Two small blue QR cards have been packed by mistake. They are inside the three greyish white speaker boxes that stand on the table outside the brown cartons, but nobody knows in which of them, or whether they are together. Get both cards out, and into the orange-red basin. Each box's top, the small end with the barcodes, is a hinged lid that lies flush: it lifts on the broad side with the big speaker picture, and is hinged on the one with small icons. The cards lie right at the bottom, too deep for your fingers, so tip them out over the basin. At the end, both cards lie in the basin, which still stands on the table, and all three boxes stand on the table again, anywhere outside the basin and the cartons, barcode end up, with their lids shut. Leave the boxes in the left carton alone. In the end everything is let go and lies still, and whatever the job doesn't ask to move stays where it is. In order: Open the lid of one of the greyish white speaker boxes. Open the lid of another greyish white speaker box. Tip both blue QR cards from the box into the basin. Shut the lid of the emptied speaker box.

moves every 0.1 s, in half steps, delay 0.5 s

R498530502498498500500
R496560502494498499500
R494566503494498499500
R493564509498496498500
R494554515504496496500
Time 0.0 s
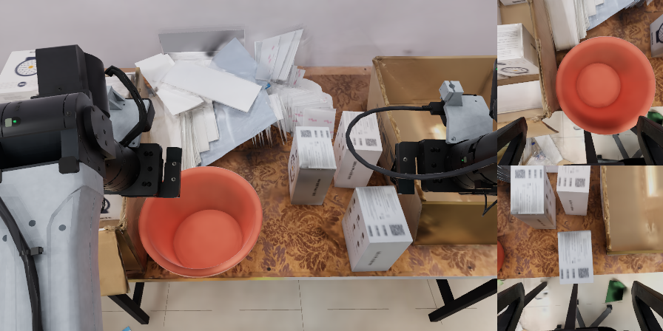C552 R567600324501589546600500499098 L460603324501589546600499499098

R497554514504496496500
R499530514506498497500
R498524516506498497500
R497520514508498497500
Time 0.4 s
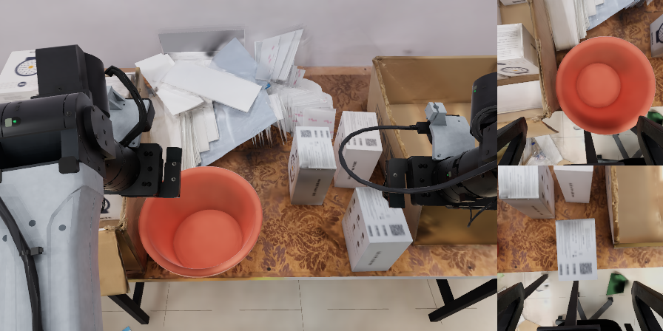C552 R566611323500592539600501500098 L460603324501589546600499499098

R495526510504498498500
R497522508
R497514510
R497514510
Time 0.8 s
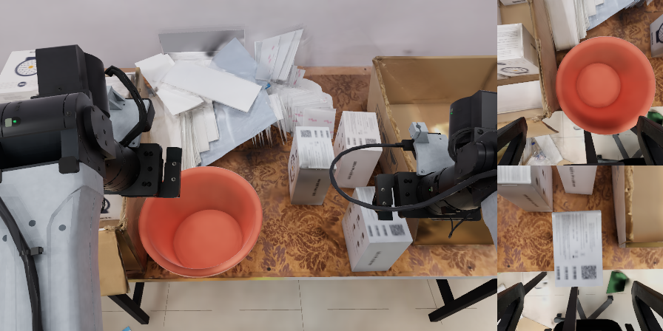C552 R566619323500593538600500501098 L460603324501589546600499499098

R497512508504498498500
R497512506
R497512506
R498510504
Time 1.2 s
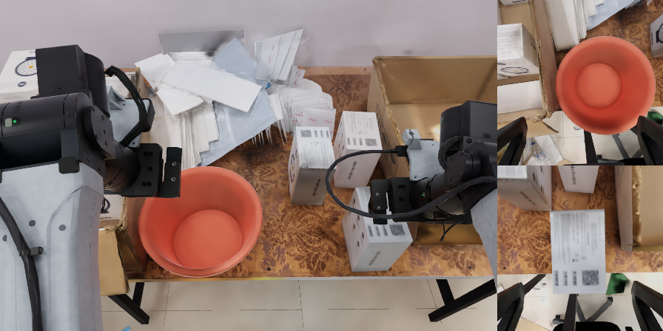C552 R566624324499593537600500501098 L460603324501589546600499499098

R498502504
R498496504
R498496504
R498496502
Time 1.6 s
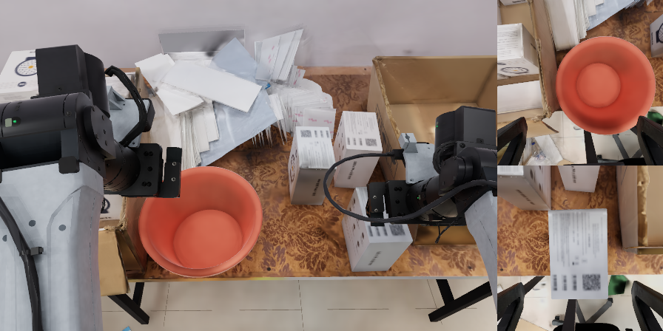C552 R565627324499593537600500502098 L460603324501589546600499499098

R498496502
R498498502
hold
hold
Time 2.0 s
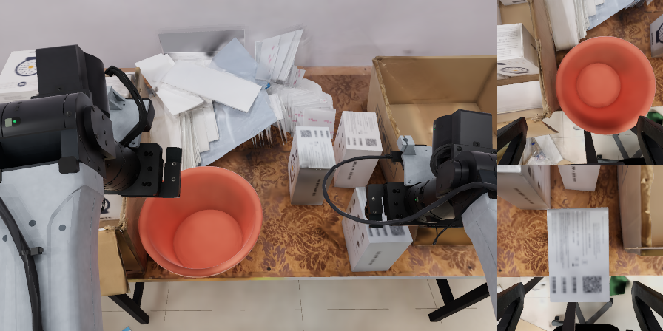C552 R565628324499593537600500502098 L460603324501589546600499499098

hold
hold
hold
R500520500498500498500
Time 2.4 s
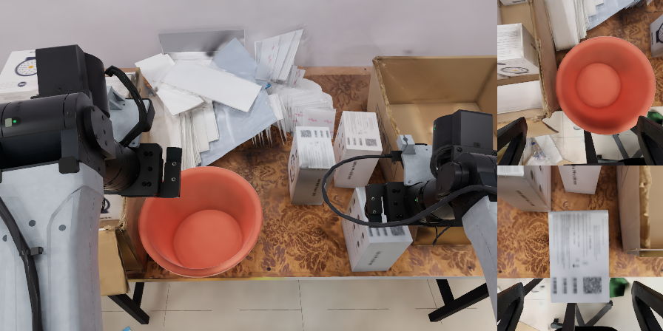C552 R565627325500592539600499502098 L460603324501589546600499499098

R500536500
R500544500499500494500
R502536504503502494500
R503518508505502494500
R505510511506502497495
R505510511504502496495
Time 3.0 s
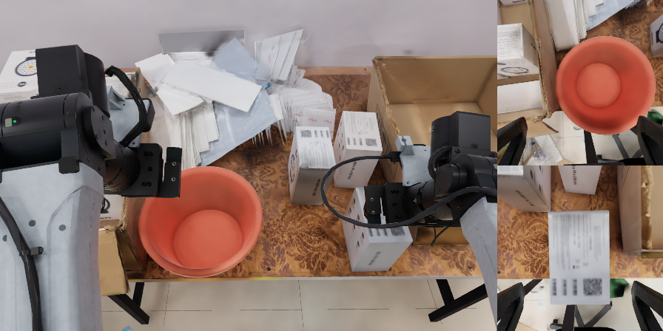C552 R565630324500593538600499503098 L460603324501589546600499499098

R503514506
R502516504
R502514504502502496500
R502514504
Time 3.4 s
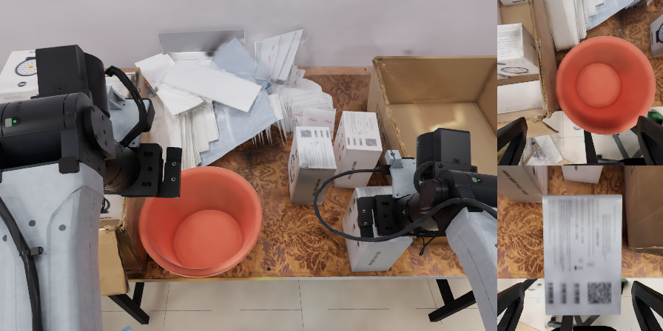C552 R564635324501593537600497503097 L460603324501589546600499499098

R502508504
R504502504
R504498504
hold
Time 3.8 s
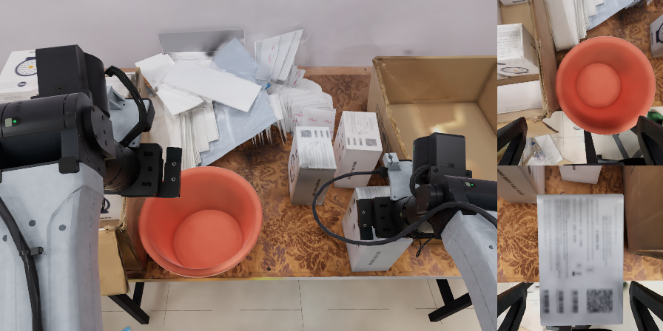C552 R565639324503593537600496503094 L460603324501589546600499499098

hold
hold
hold
R502500498500500498482
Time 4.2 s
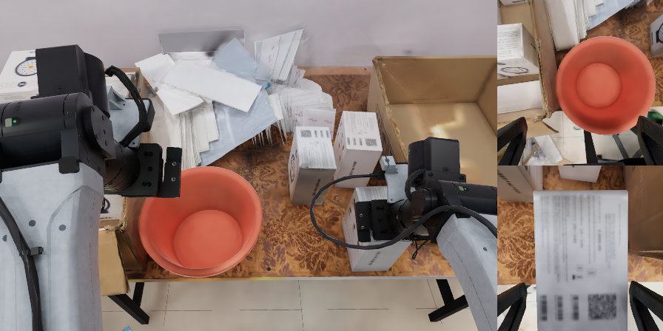C552 R565640325504592538600495503094 L460603324501589546600499499098

R504500498500502498482
R508494497500504482491
R510490497499506468500
R506486497498504458500
R510484497499506452500
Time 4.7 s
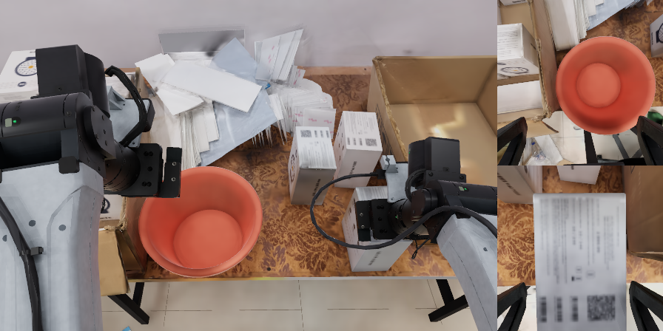C552 R565640325504592539600494502086 L460603324501589546600499499098

R508482497501506452500
R510482497501506452500
R508488497500504466500
R506494501498504478500
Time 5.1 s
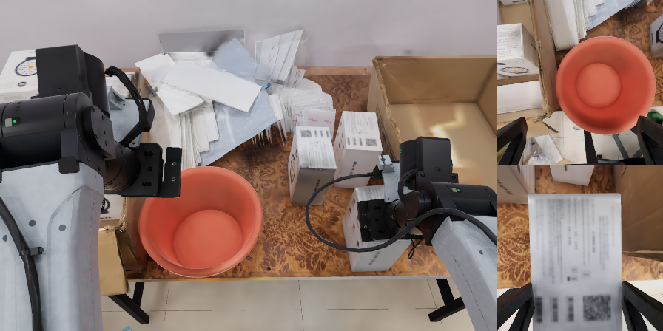C552 R565639325513591539599485502079 L460603324501589546600499499098

R512496501499504486519
R512496501499504492519
R514506501497502510511
R516516502497502528500
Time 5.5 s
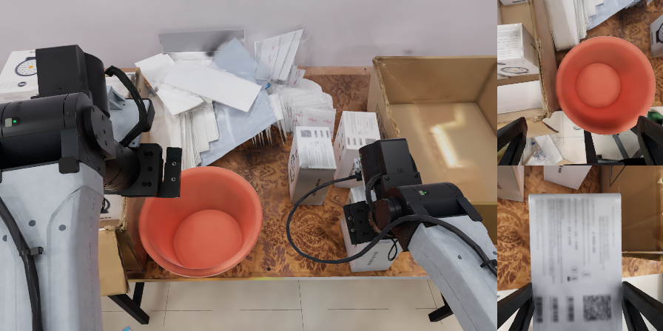C552 R563637325531586540593464504079 L460603324501589546600499499098

R510520501497500544500
R496518502498494552500
R477508504500490556495
R470500503500488556495
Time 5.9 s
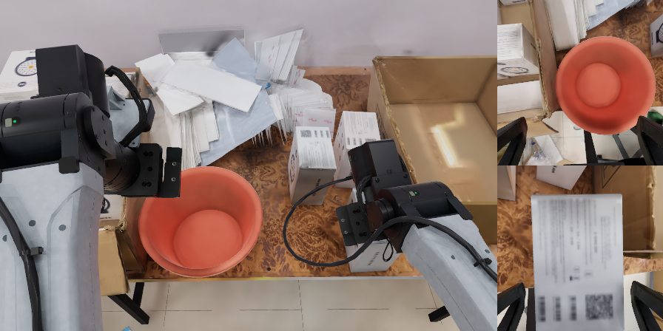C552 R564636325536584540591459503097 L460603324501589546600499499098

R461484504500488558500
R459472506500488558500
R463460506505490547487
R464458502508490537487
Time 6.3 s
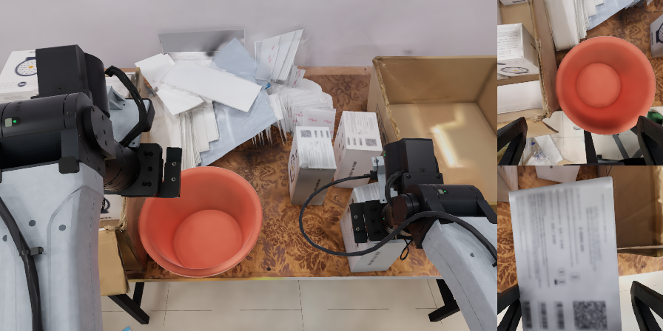C552 R567638324521590538598478498096 L460603324501589546600499499098

R462458498509492527479
R464448498512494519485
R454440499516496516475
R446438498519498514483
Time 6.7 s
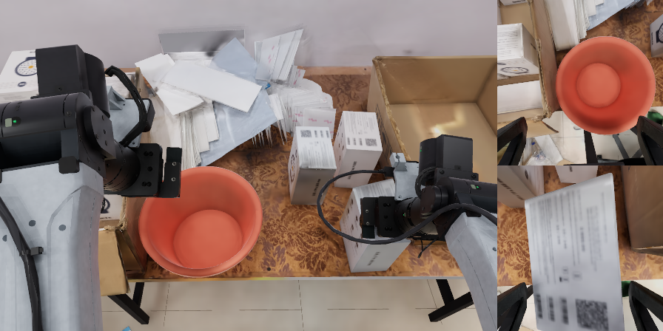C552 R565636325495592540600506498087 L460603324501589546600499499098

R444452498514498516477
R454464499510500515485
R468476503507502513492
R471480505507500511500
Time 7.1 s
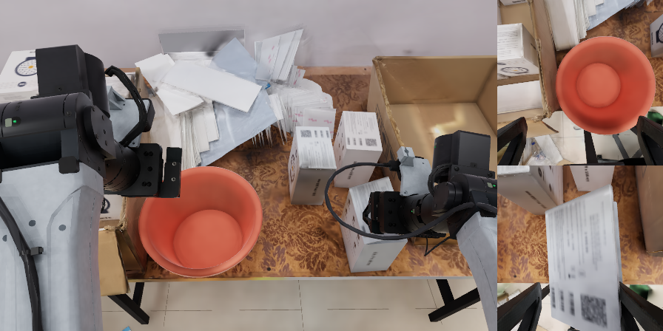C552 R561631325488589545599514500059 L460603324501589546600499499098

R473480505507500511500
R475480505507500509500
R475482505507500509500
R479486506507498507500
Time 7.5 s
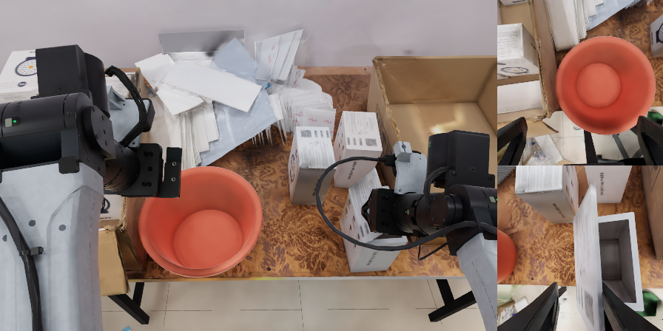C552 R555626324484585550598518501036 L460603324501589546600499499098

R487488507506498505500
R491492507504498504500
R493496507
R491496507
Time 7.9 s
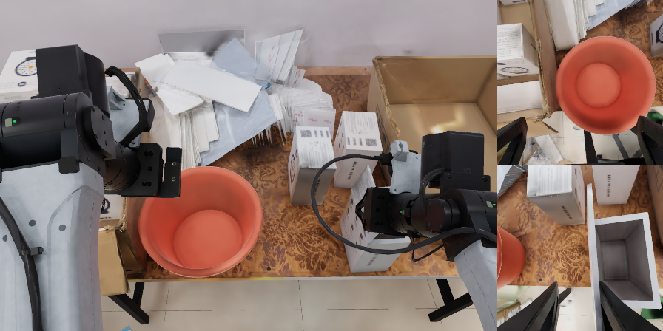C552 R552625324482584551598521500036 L460603324501589546600499499098

R491496507
R493496505
R493496505
R496498504
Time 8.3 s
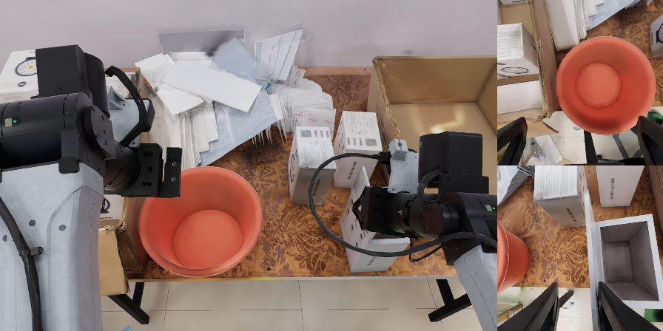C552 R551624324481583553598522500036 L460603324501589546600499499098

R498498504
hold
hold
hold
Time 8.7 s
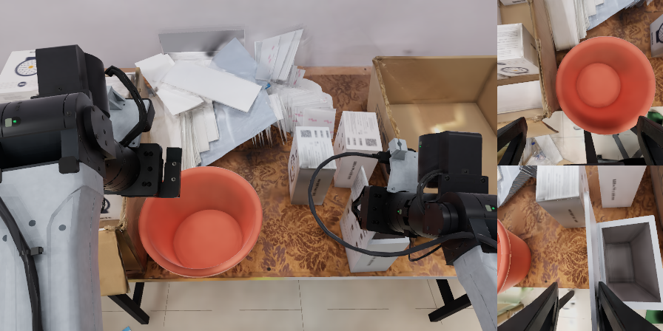C552 R550624324480582553597523501036 L460603324501589546600499499098

hold
hold
hold
hold
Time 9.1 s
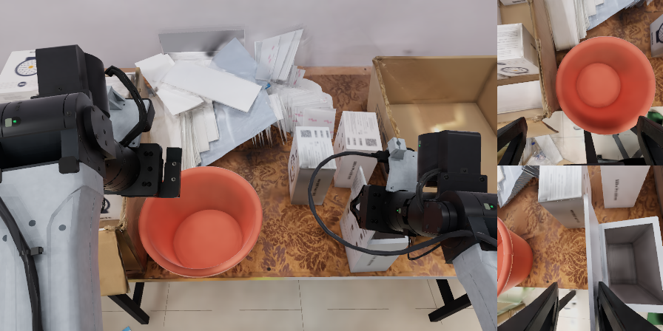C552 R550624324479582553597524502036 L460603324501589546600499499098

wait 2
R530506499500498496521
R559516498501496492521
R583524497501494490512
R561524494499492490500
R551520493499488488500
R553516494498486484500
R565524495498490480496
R569532495498492478500
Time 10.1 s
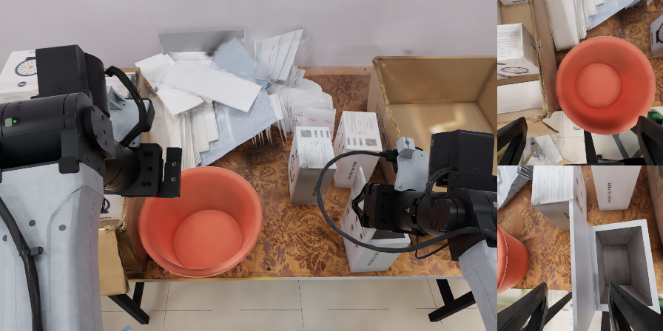C552 R555624325481582554597522500056 L460603324501589546600499499098

R551546495499492476494
R543560495499494476500
R527574493496496477500
R521570492496498479500
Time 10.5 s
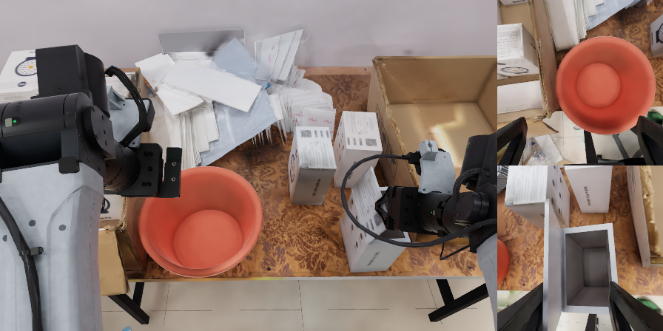C552 R566626325485582555599517502056 L460603324501589546600499499098

R517548494500500484500
R513528493501500486500
R509516495501500490500
R507516493499500492500
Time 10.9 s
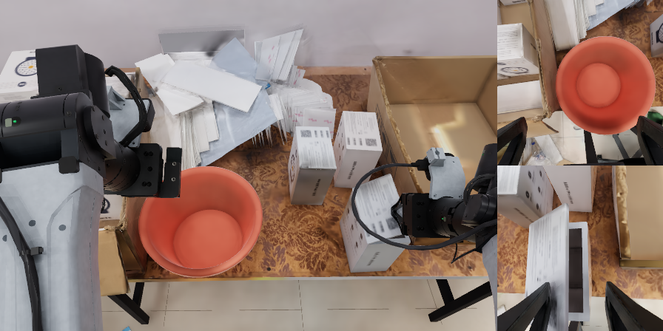C552 R572631326491583555600508505051 L460603324501589546600499499098

R505516490497500494500
R503518488494500495500
R501490486494500495500
R501464486494500495500
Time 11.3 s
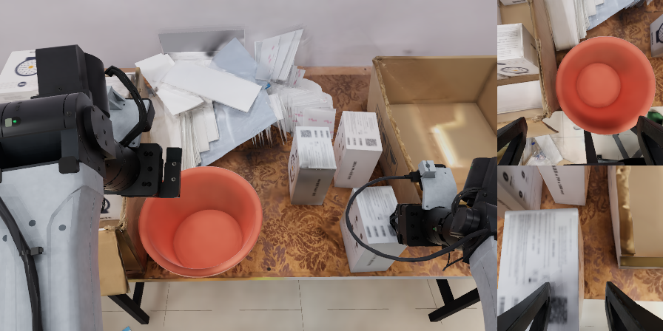C552 R575638326495583555600502505051 L460603324501589546600499499098

R487420474494500497519
R476386465496500498519
R459382435494500499539
R450396406490504501529
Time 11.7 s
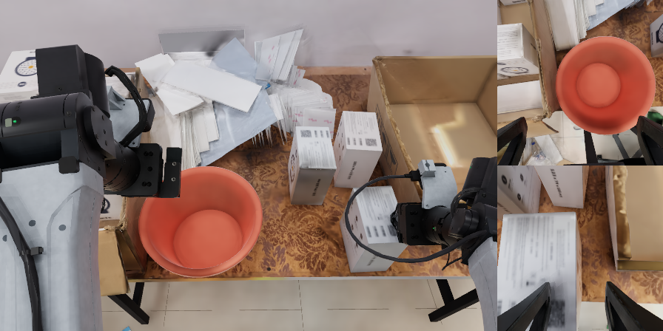C552 R575637326497583556600501505051 L460603324501589546600499499098

R461446413485506504516
R479488437483506506500
R494520461481508506500
R501522476483506504500
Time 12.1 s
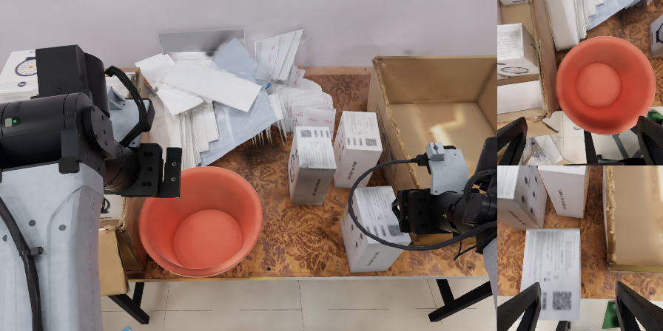C552 R573623326498581558600498507075 L460603324501589546600499499098

R502516484488506503500
R503512486492504501500
R503506490494504501500
R503502494
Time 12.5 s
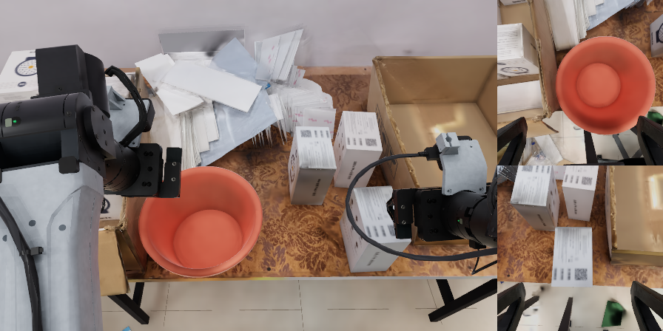C552 R567611317497581559600498507097 L460603324501589546600499499098

hold
hold
hold
R500496502
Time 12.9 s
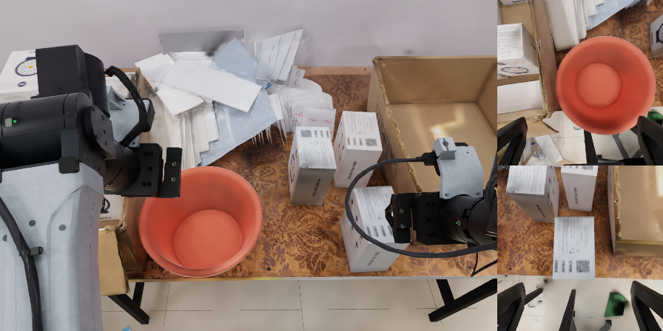C552 R567613316497584554600499506097 L460603324501589546600499499098

R500496502
hold
hold
hold
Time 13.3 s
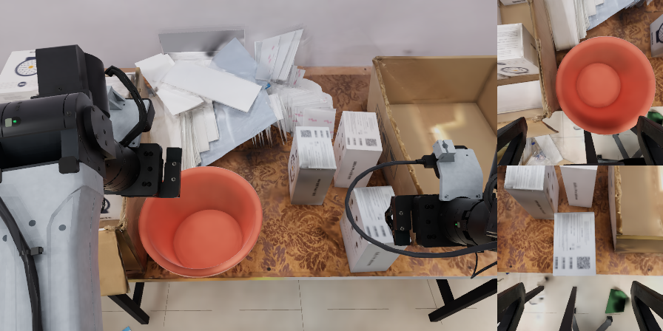C552 R567613315497585553600500505097 L460603324501589546600499499098

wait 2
R485500527
R470498553
R462496570502502498500
R465496581506506499500
R469500583506512499500
R469494579508512499500
R467496583508510499500
R467502587508510499500
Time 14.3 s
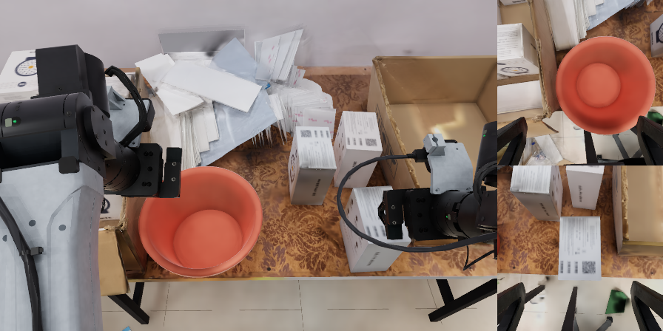C552 R562613320495585552600500508097 L460603324501589546600499499098

R467506583508510499500
R465510583508508499500
R465510585508508499500
R465510583508508499500
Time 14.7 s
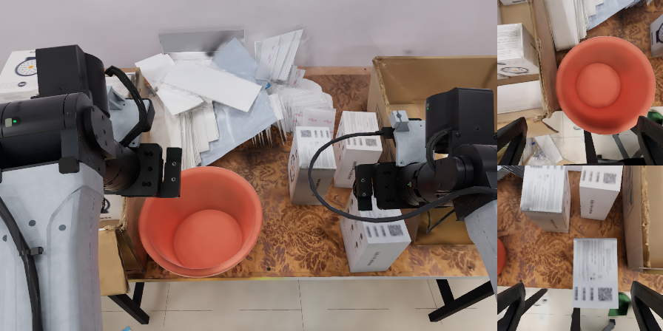C552 R556615331496586551600501507097 L460603324501589546600499499098

R463516583508508499500
R463520579508506499500
R466520575508506499500
R478512558508506499500
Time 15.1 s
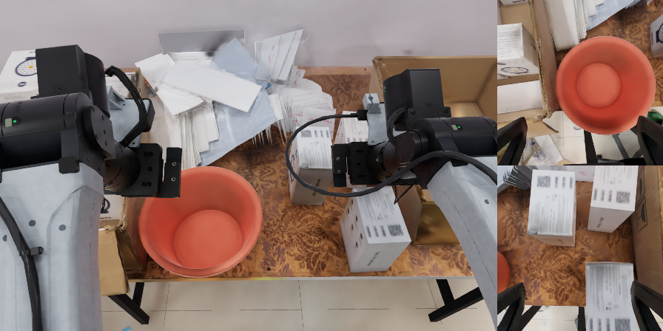C552 R549618343497586551600500505097 L460603324501589546600499499098

R481508550508504499500
R483506542508504499500
R481508542508502499500
R482512538506502499500
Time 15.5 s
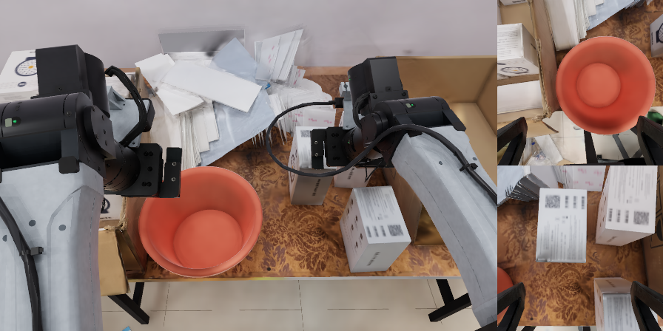C552 R543622354498586551600500503097 L460603324501589546600499499098

R484510535
R487506531
R487504529506502499500
R489506525
